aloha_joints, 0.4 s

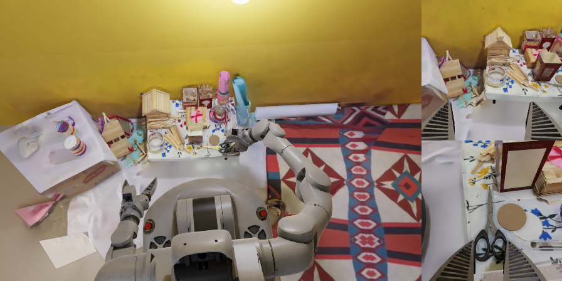R joints -14 -41 -59 -68 10 -17 52, 519 -136 24, 11 49 -86, 97 -23 -1, 49. L joints 108 0 -10 -159 -5 51 -7, 338 261 218, 76 -3 -65, -2 -100 1, 119. Camera 33 -26 1411, 36 -2 -93, -10 -99 -1
[1.889, 0.003, -0.171, -2.773, -0.079, 0.889, -0.125, 0.99, -0.247, -0.714, -1.034, -1.189, 0.172, -0.291, 0.899, 0.41]

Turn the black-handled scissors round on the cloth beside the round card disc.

[1.889, 0.003, -0.171, -2.773, -0.079, 0.889, -0.125, 0.99, -0.247, -0.711, -1.036, -1.186, 0.171, -0.290, 0.898, 0.60]
